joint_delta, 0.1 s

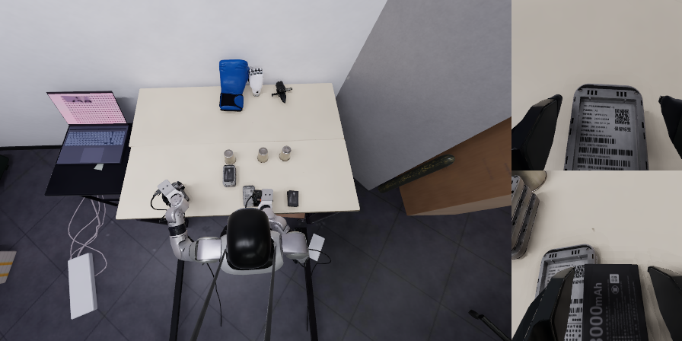R joints 2 -14 34 -38 45 35 -49, 247 -44 37, 82 17 -54, 1 -96 -29, 56. L joints -6 41 26 -15 -74 53 52, 282 373 83, 64 50 -59, 62 -78 0, 73. Camera 0 -15 1006, 35 -2 -94, -6 -100 0

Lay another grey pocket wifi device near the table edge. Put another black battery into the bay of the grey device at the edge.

R507505523556457449534499 L500500500500500500500499
